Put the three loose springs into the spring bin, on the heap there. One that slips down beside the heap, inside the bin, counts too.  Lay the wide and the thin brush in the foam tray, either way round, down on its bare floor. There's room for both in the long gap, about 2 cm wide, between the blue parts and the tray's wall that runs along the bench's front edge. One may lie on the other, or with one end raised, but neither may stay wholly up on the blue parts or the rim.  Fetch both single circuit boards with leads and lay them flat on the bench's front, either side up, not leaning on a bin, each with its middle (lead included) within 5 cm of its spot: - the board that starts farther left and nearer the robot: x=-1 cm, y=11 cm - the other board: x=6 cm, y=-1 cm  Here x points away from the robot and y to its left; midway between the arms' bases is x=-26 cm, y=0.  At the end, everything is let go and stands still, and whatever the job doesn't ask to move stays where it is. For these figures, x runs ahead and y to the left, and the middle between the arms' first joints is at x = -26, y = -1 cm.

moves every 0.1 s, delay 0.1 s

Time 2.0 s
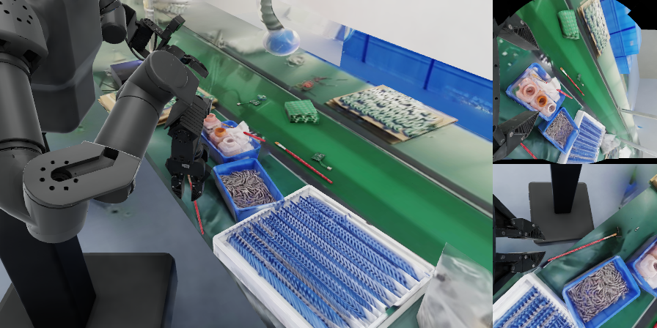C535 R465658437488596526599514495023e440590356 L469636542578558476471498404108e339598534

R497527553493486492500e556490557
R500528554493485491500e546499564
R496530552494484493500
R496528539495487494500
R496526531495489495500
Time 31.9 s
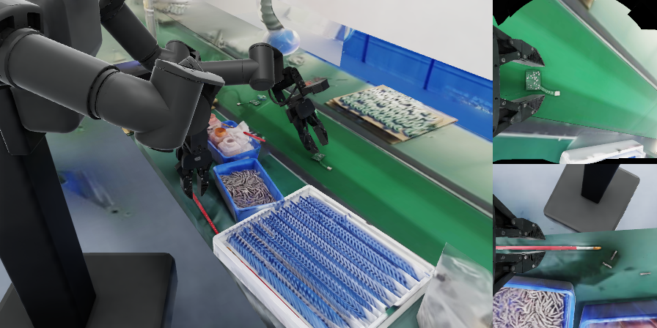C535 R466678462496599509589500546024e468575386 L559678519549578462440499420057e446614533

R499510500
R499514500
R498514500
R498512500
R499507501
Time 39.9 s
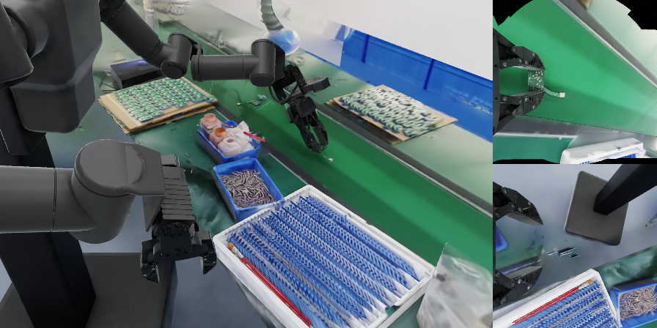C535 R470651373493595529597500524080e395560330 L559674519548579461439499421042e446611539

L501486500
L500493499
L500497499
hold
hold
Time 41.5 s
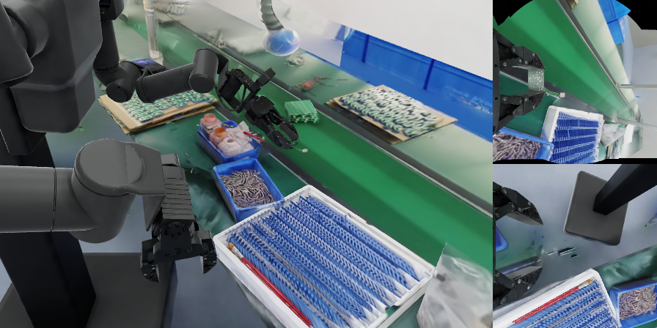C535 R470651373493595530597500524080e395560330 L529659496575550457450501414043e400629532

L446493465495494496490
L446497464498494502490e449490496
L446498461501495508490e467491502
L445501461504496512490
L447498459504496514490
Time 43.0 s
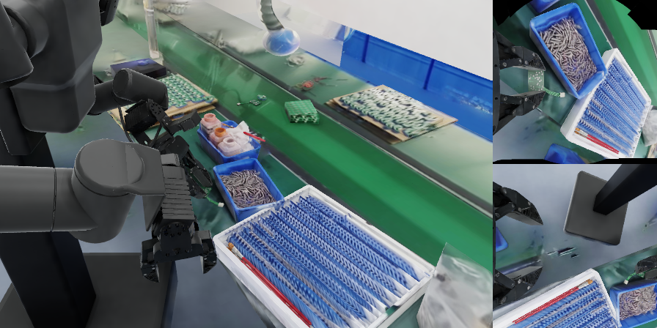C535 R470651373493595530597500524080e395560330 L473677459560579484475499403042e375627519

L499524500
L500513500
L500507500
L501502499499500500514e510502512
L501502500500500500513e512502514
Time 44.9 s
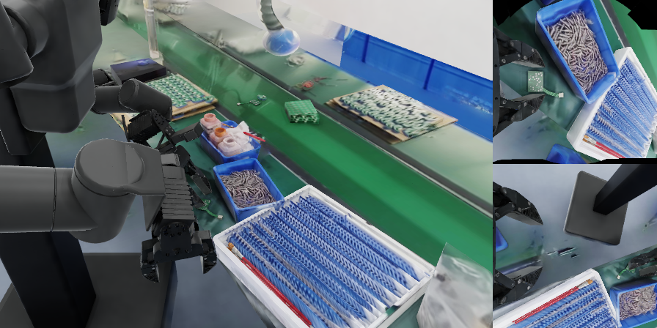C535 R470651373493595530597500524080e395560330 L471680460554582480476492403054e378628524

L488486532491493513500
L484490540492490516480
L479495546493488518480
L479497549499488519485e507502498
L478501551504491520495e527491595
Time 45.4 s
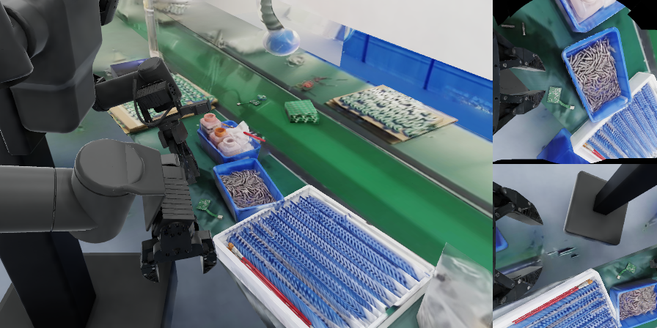C535 R470651373493595530597500524080e395560330 L462674477533591476495476403036e380625527

L476503550510494522500e562465660
L469507556518498524500e594434665
L467511552519499523500e592429622
L470515557520498520500e578433581
L483514542515499511500e544458538
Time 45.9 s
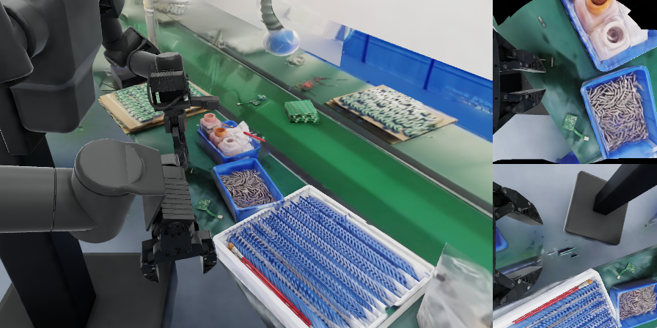C535 R470651373493595530597500524080e395560330 L451676496504600494507494400035e403612567

L496508517506501504500
L498504503
L500502502
hold
hold
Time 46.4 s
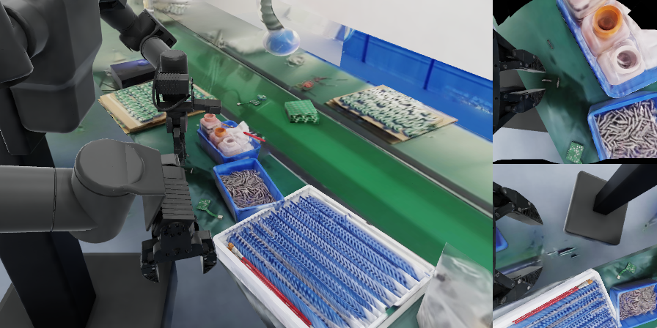C535 R470651373493595530597500524080e395560330 L450678500500600499506499400035e412604574

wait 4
L500503500500501500486
L500505500501503500486
L501505500501504500489
L501504500e512491504
L501504501500502500500e513489506
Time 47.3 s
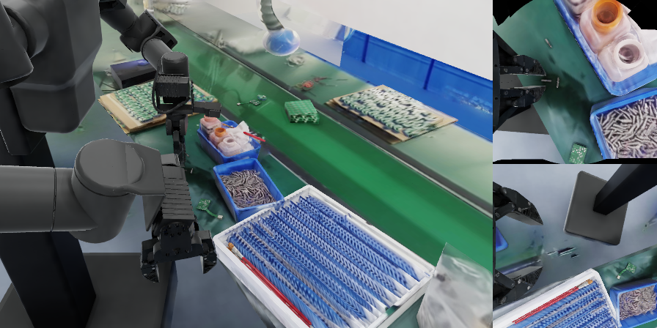C535 R470651373493595530597500524080e395560330 L450680499500600499502499400022e413604574

L501504503501504499500
L501505501500504500500
L501505500
L501504500500503500500e509494502
L500504499500504500500e511493502
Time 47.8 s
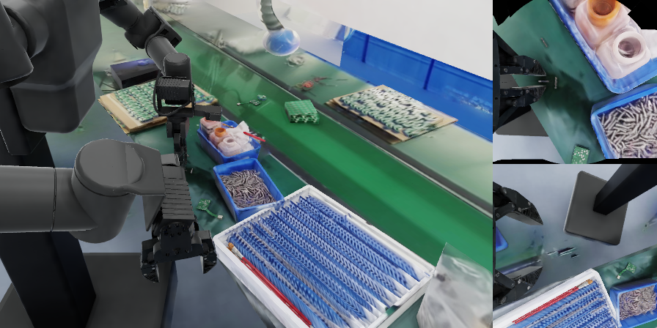C535 R470651373493595530597500524080e395560330 L450682499500600499496499400021e417602575

L502505502501504499500
L502504501
L500504500
L501503500
L500504500e507495501
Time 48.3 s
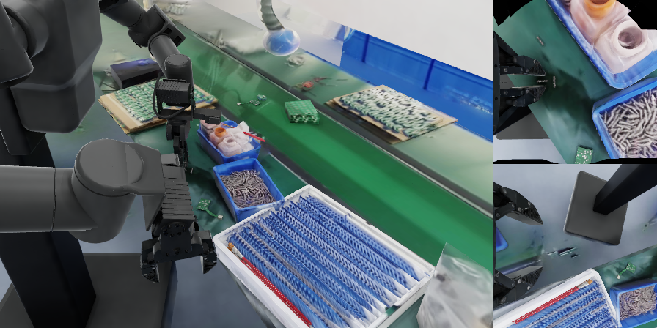C535 R470651373493595530597500524080e395560330 L451684500500600500493500400021e420600575

L500504500e508494502
L501503502
L501503501
L500504501
L500504500
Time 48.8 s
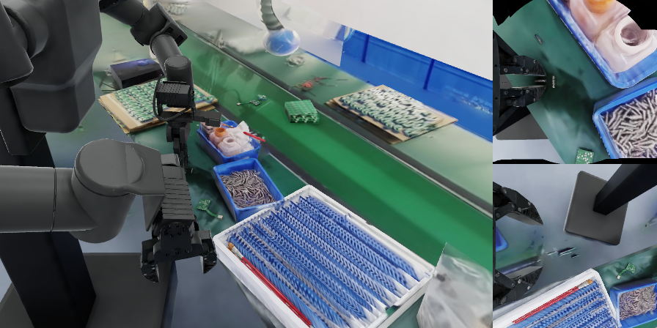C535 R470651373493595530597500524080e395560330 L451685500500600500493500400021e421599575

L500500500
hold
L500499500
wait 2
L500500500500500500479
L500499500500501500479
L500499500500501500486
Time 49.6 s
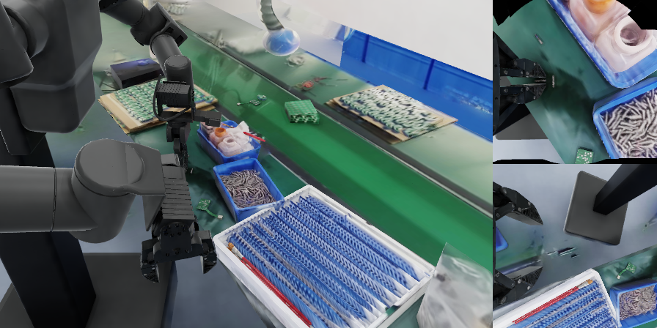C535 R470651373493595530597500524080e395560330 L451685500500600500492500400003e422599575

hold
L500497500e506493503
L500493500e507491504
L501485501
L501479500
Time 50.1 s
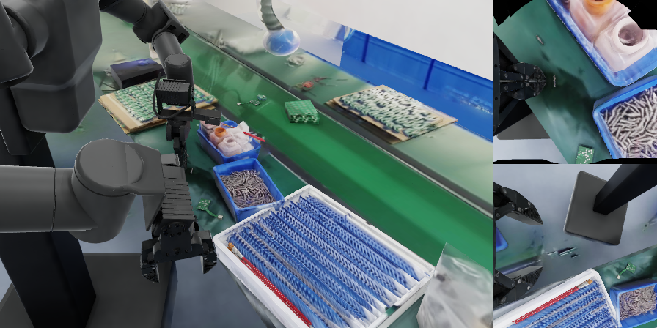C535 R470651373493595530597500524080e395560330 L450682500500600500492500400003e423597576

L502475500
L503474500
L502480500
L502486500e507488504
L501493500e506491503
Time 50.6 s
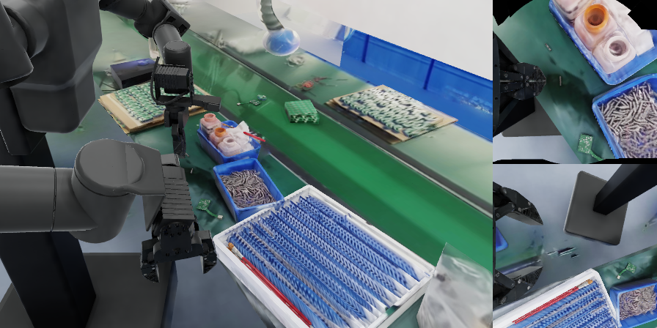C535 R470651373493595530597500524080e395560330 L450672500500600500492500400003e424593578

L502497501
hold
hold
L505498497500501500498
L510495494500503500498
L523490486499506500498
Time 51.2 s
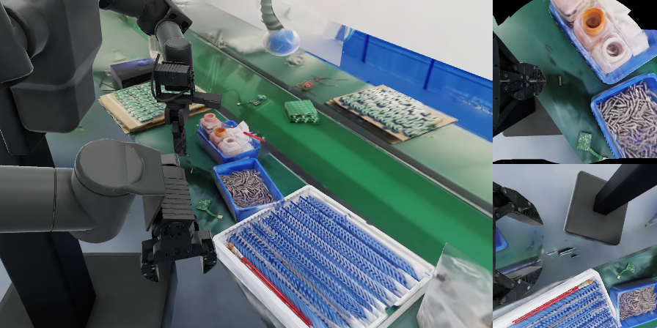C535 R470651373493595530597500524080e395560330 L452671499500600500490500401003e429592576

L532486481499508500498
L545482475500510499498e546495475
L551481472500512498498e553489469
L556485471500514497498
L555491470500514498498
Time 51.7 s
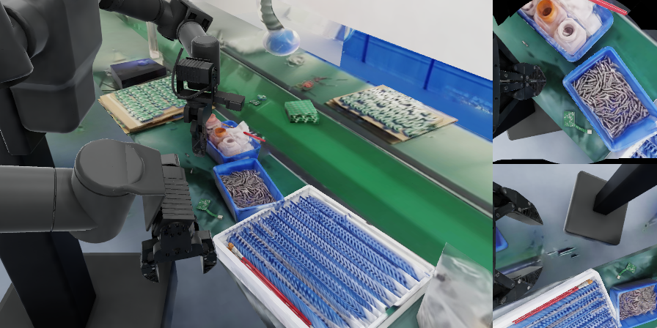C535 R470651373493595530597500524080e395560330 L471663486499600499470499405003e447590563

L554499469501513499498
L553504470500513500498e543480450
L543514475500512500498e535480455
L539519484502510498498
L523524490502508499498
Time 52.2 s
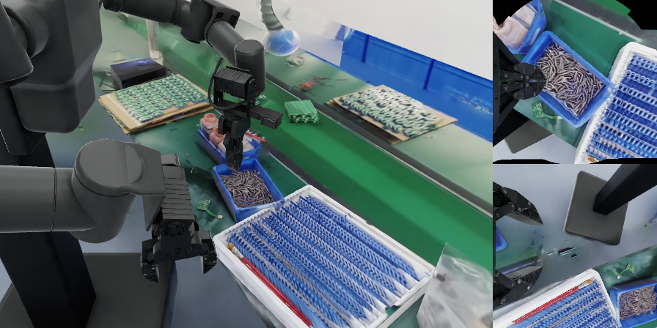C535 R470651373493595530597500524080e395560330 L494668472500600499449499414003e464586543

L513525494501506500498
L504521498500503501498
L499515499500502501498
L499508499
L499503498
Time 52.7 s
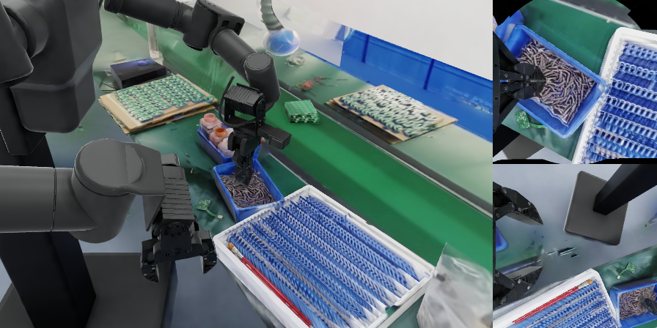C535 R470651373493595530597500524080e395560330 L498676471500600499443499418003e466587534

hold
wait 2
L499500500500500500516
L499499500500500500516
L500499500500500500513
L500500500500499500505
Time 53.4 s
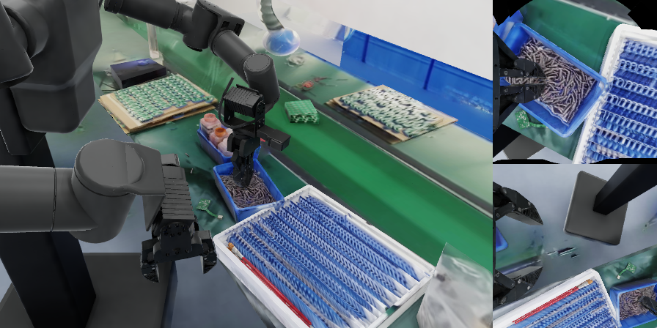C535 R470651373493595530597500524080e395560330 L497676470499600499443499418016e466587534

hold
hold
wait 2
L501494501
L501488500500501500500
L496480503500503499500
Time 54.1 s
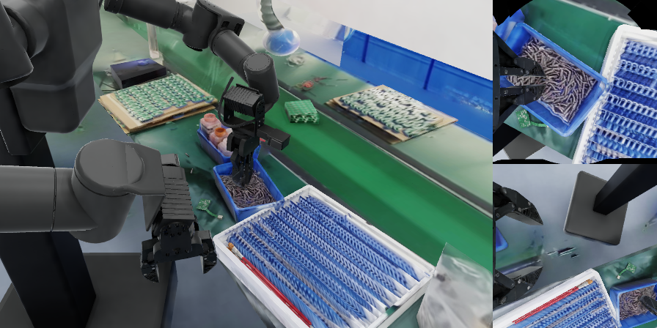C535 R470651373493595530597500524080e395560330 L497674470499600499443499418017e466586536

L490474507500504499500
L478476515500505499500
L468479521500507499500
L455487528500508500517
L448493532500508500517e481488544
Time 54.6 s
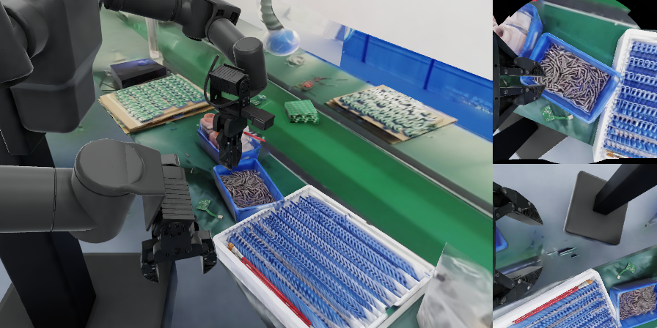C535 R470651373493595530597500524080e395560330 L484663479500600499436500424021e462583549

L447500537500509501513e477488544
L453502541500509500505
L460509546500508500500
L462515550500508501500
L468519551500508501500
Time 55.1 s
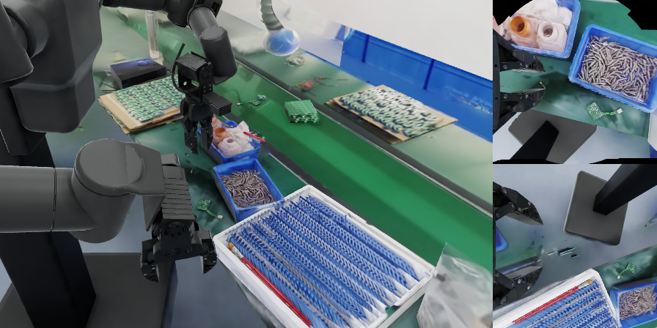C535 R470651373493595530597500524080e395560330 L462667501500600499425500434034e448580570

L470521551500508500500
L476521543500506500500
L479519534501505501500
L487514519500504501500
L492511510
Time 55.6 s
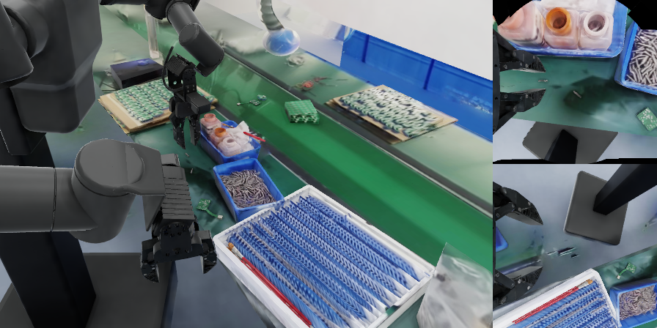C535 R470651373493595530597500524080e395560330 L452677520500600499418500442034e432579582

L497505504
L498502501
hold
hold
hold
L500503499500500500486
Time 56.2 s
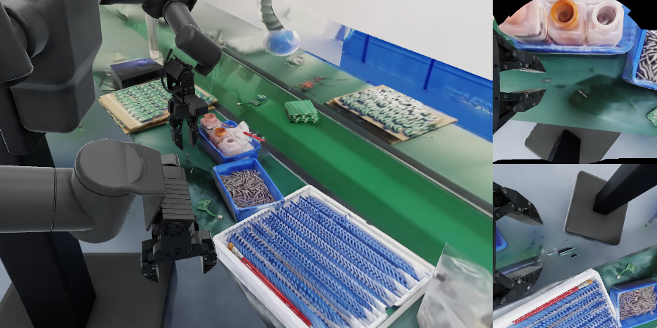C535 R470651373493595530597500524080e395560330 L451678521500600499418499443034e430579582

L500506499501500500486
L499511499501500500490
L499515499
L498514500
L498512500
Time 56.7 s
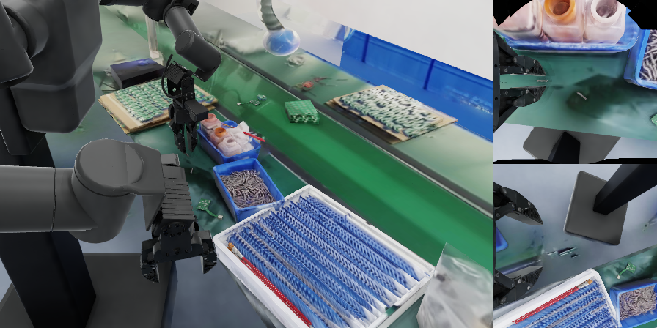C535 R470651373493595530597500524080e395560330 L452683521500600500418500443021e431581581

L499508500
L499506500
L500503500500499501479
L499501500500500501479
L500500500500500500486e503495500
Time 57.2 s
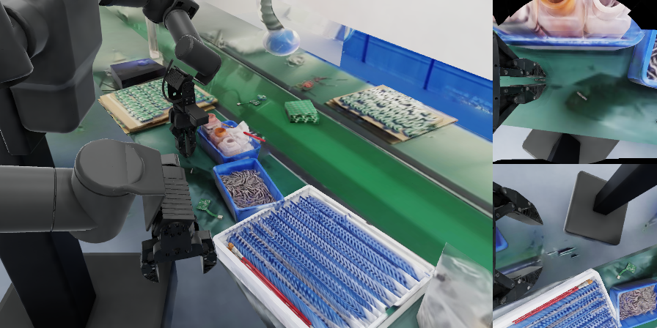C535 R470651373493595530597500524080e395560330 L451685521500600500418500442003e431582581

Le504494501
L500497500
L500493500
L501485501
L502479501
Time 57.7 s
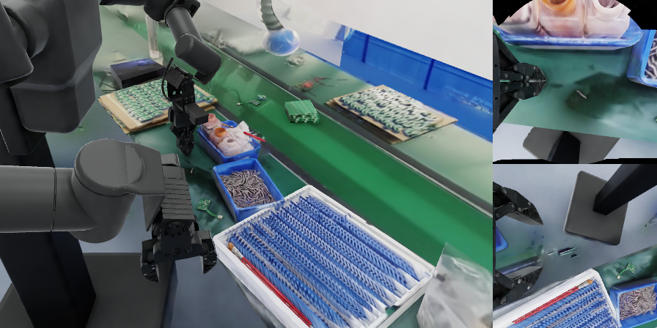C535 R470651373493595530597500524080e395560330 L450683520499600500418499442003e432580581

L503475501
L503474501
L504480501
L504486501
L502493501
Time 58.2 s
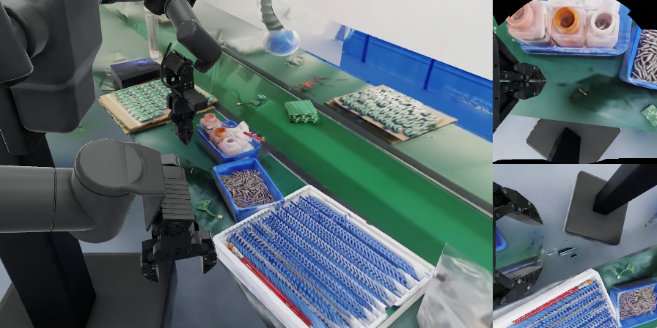C535 R470651373493595530597500524080e395560330 L451672521499600500418499442003e431576583

L502497501
hold
hold
L501494500
L502490499
L509486493500501499498
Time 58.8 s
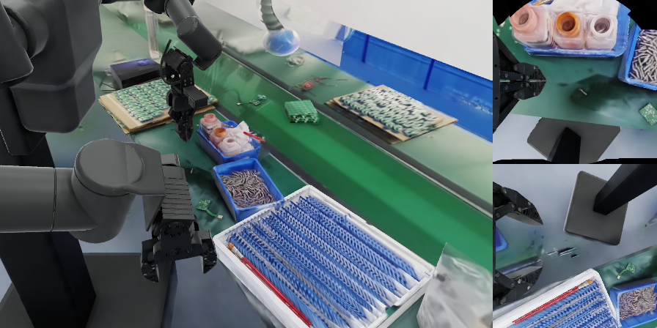C535 R470651373493595530597500524080e395560330 L451670520499600500418499442003e434575582

L515484487500502499498
L527484477500503499498
L534485471500504500498
L541489464500504499498
L545493462500504499498e547492462
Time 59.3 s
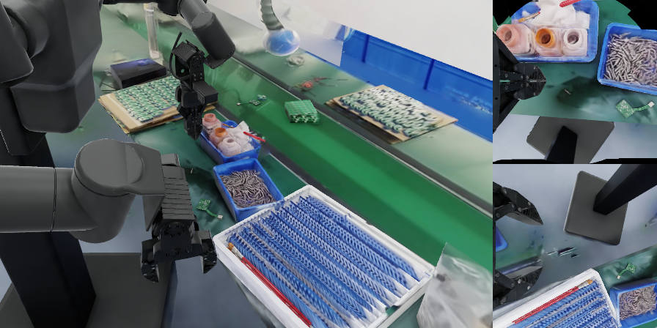C535 R470651373493595530597500524080e395560330 L463662508499600500415499447003e446574572

L545499460500504500498e545491457
L547502462501504499498
L544509462501504499498
L543514461500504499498
L538518462500503500498e523502452
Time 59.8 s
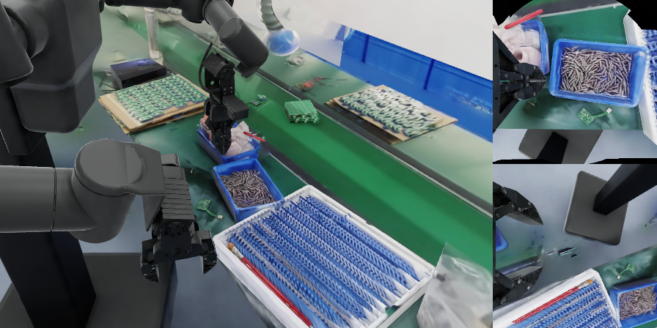C535 R470651373493595530597500524080e395560330 L486665488500600500411500454003e464574551

L534521464500503501498e520498453
L529520475
L521518481500502500498
L510516490
L503513496e505491490
